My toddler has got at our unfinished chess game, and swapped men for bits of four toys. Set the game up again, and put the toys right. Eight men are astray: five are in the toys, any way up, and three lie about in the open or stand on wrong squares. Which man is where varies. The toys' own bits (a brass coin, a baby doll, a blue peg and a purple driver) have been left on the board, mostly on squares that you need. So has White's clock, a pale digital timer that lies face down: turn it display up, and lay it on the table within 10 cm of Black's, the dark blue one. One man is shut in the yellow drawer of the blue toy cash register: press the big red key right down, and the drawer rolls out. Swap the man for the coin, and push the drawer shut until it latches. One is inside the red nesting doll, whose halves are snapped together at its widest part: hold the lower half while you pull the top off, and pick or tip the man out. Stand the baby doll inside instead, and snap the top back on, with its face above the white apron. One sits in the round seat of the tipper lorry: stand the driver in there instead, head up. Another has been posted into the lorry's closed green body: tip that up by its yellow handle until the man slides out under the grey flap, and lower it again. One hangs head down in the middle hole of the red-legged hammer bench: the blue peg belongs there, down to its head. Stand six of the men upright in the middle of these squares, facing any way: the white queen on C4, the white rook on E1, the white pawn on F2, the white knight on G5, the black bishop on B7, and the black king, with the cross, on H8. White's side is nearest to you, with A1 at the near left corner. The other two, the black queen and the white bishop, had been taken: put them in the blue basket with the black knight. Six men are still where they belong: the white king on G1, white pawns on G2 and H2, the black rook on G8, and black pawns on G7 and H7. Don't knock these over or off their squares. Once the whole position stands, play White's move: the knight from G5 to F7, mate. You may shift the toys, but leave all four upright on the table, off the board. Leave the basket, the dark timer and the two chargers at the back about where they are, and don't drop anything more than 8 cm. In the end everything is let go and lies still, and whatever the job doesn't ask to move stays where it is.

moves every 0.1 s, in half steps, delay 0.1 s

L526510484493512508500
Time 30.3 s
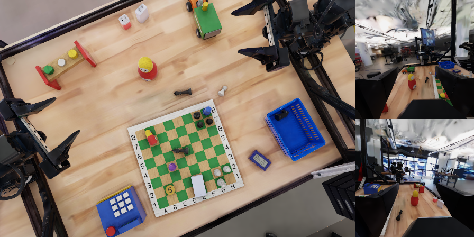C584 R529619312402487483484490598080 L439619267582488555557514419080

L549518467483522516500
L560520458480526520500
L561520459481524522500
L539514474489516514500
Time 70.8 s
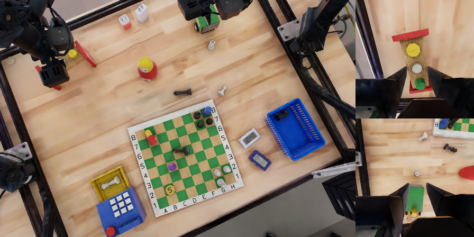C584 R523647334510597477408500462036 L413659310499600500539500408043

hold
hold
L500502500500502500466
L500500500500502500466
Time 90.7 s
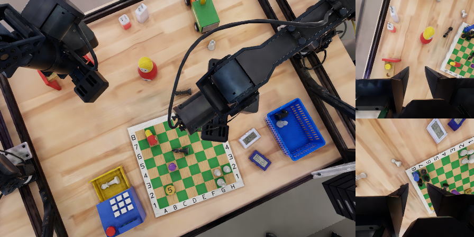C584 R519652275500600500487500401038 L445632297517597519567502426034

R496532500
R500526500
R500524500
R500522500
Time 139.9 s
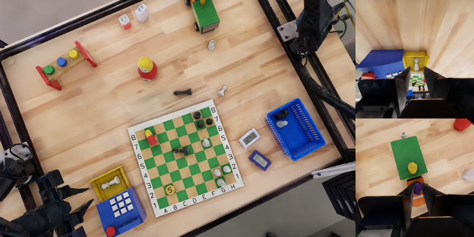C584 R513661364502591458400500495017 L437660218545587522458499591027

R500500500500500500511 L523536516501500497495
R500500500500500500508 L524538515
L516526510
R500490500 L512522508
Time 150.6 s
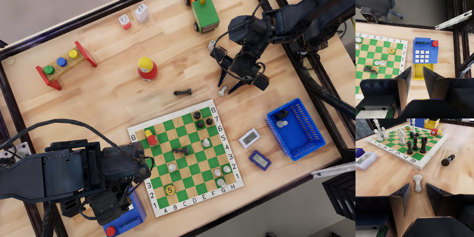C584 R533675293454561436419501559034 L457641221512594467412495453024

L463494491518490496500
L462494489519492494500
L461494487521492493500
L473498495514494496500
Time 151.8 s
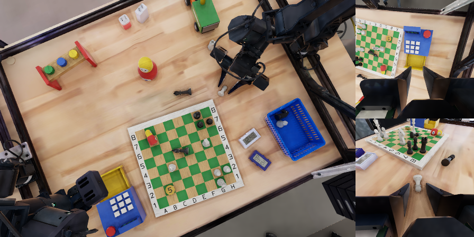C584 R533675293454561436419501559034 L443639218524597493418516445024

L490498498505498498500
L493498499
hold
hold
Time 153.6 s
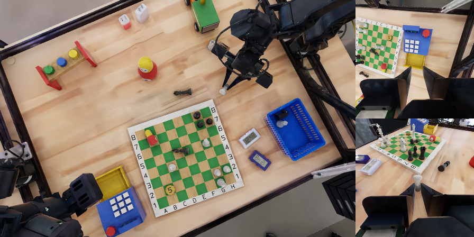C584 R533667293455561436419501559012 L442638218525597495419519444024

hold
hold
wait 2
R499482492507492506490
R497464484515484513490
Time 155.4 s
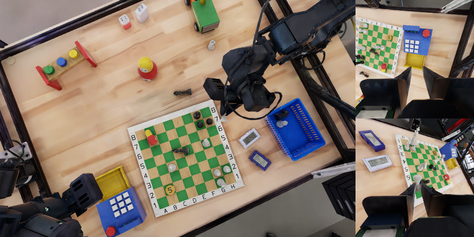C584 R528658270467571438413452491011 L442638218525597495419519444024

R490492458518472525490
R490494458519472522490
R488492459518474525490
R490494458518474525490
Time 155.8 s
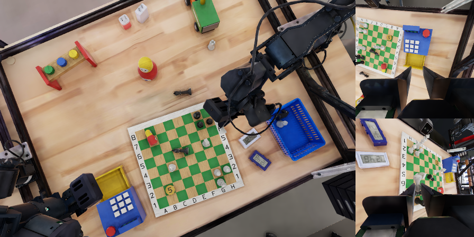C584 R526657261468574441426441467011 L442638218525597495419519444024

R490494458518474525490
R490492458518472525490
R489494461519472527490
R489494461519474527490
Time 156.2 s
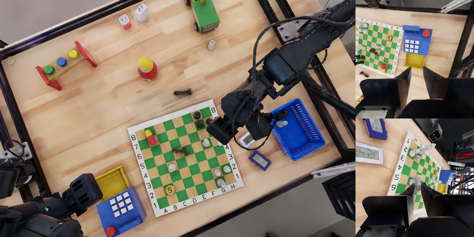C584 R524656253467576443445436447011 L442638218525597495419519444024

R490496463520476526490
R492496462520474524490
R490494463520474524490
R490496463519474527490
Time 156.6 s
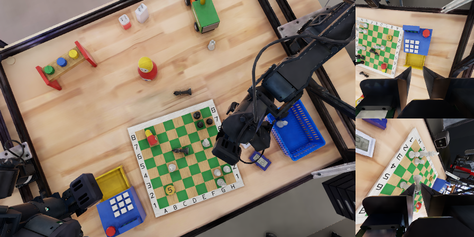C584 R522655246465577447468437430011 L442638218525597495419519444024

R491498465520474526490
R491496465520476526490
R491496467520476526490
R492498468520476526490
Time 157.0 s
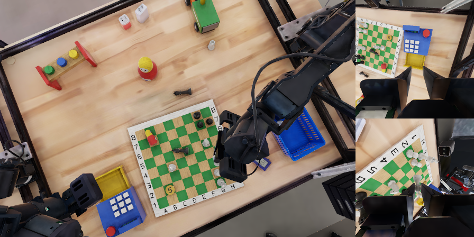C584 R521655239461578451492444417011 L442638218525597495419519444024

R490498469520476526490
R492498468520476526490
R491500471522476525490
R491500471523476527490
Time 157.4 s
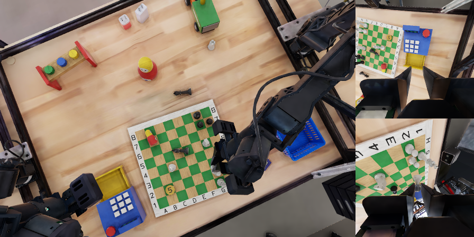C584 R519655233456578455516457411011 L442638218525597495419519444024

R492502473523476527490
R494504476522478525490
R494506481524478524490
R493510484524478524490
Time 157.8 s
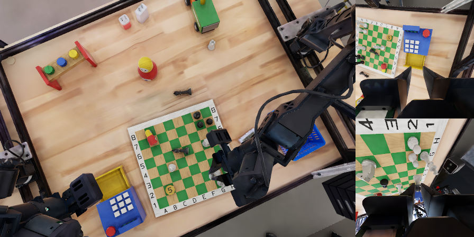C584 R518657228450577459538477410011 L442638218525597495419519444024

R496512491524478524490
R498514496526478523490
R497520497516486517490
R499528498508494507490
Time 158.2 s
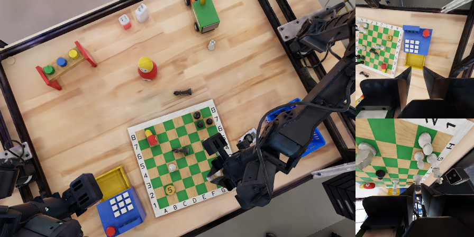C584 R518660227445575464553498416011 L442638218525597495419519444024

R500528500
R498522501
R498516501
R499514498
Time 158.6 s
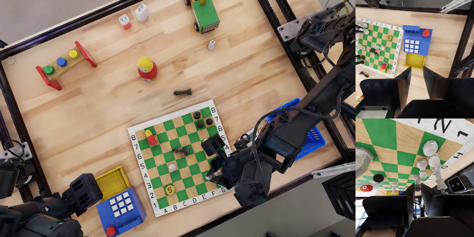C584 R518665227445575464553498415011 L442638218525597495419519444024

R499512498
R500510500501500502490
R500510500
R498512501
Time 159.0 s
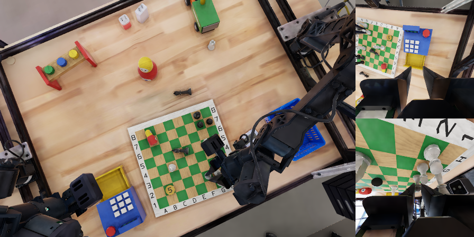C584 R518667227445575464553499415011 L442638218525597495419519444024

R500508500
hold
hold
hold
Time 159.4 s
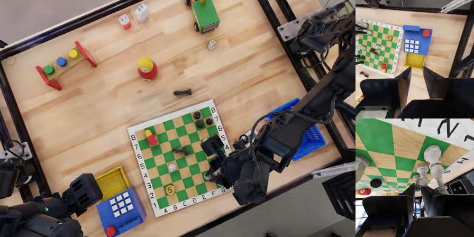C584 R518667226444574464553499415011 L442638218525597495419519444024

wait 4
R500502500500498500514 L529508500503506503525
R500502500502500499511 L559516500505512506525
R500500500500500500509 L566518501506512508515
R499478498 L565516499506514508500
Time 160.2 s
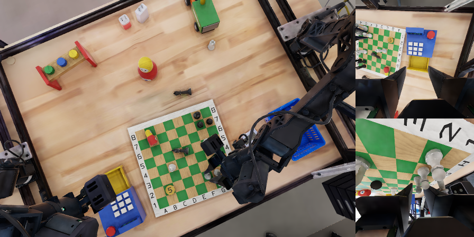C584 R518668227445575464554499416022 L451641218522598497415517450048

R500464500 L568516500506514508500
R498452501 L572518500506516508500
R490458522506502495500 L572520500506516508500
R485466544512506488500 L572520498505518511500
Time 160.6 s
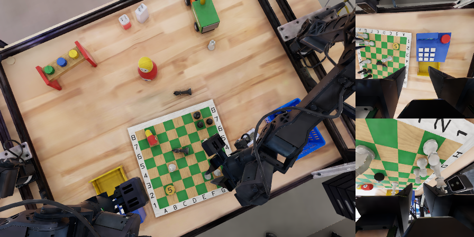C584 R517661228445576465553499415022 L465644217516599498409514460048

R483468554513506485500 L570518499505518511500
R481476559513508485500 L570520499504518509500
R479488565512510483500 L570522499504518509500
R476492568512512483500 L568524500504518509500
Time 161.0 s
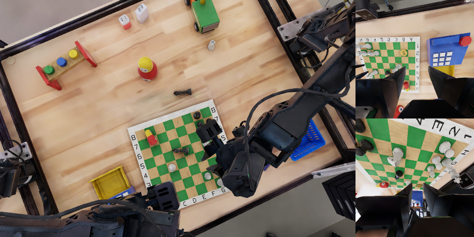C584 R514657240452585477548502412022 L479649217508600500404508472048

R476494568510512482500 L562534501502518510500
R476494568510512482500 L553542500502518510500
R477496565510512482500 L547544501502518510500
R478498567509514481500 L526526499502510505500
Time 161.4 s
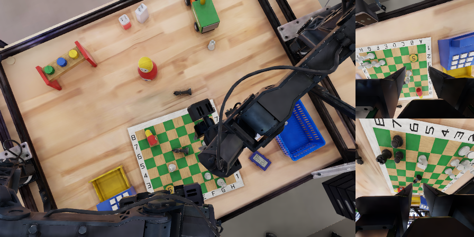C584 R509656254462591487540503408022 L490656217502600501401502485048

R477498570507516481500 L509508500
R478498563505514482500
R480498562505514482500
R477500565504516480500
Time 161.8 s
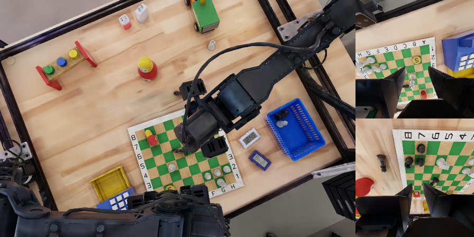C584 R505655267473596494530503405022 L491657217501600501401501486048

R481500559505516482500
R480502557503516481500
R481502555501514482500
R481502550500514485500
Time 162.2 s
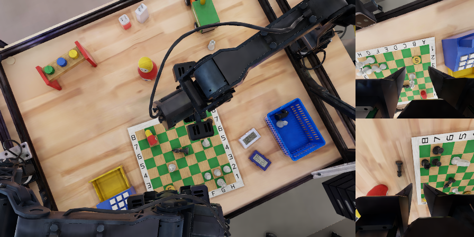C584 R501656279486599498519501402022 L491657217501600501401501486048

R489502534502508490500
R493506523500506491500
R492510521499506492500
R489512520499506494500
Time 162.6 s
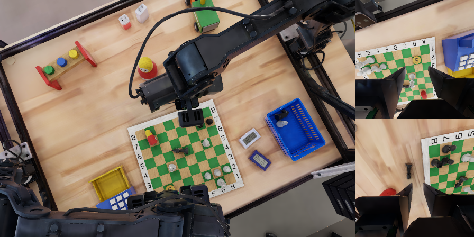C584 R499657285493600500513501401022 L491658217501600501401501486048

R493510514499506494500
R496506511499504494500
R496504511
R495504509499502498500
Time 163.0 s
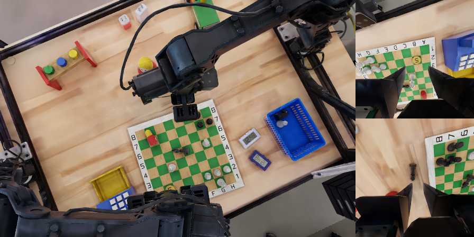C584 R498659288497600500510500401022 L491658217501600501401501486048

R495504509501502497500
R497504508501502497500
R496504506498502496500
R498502505
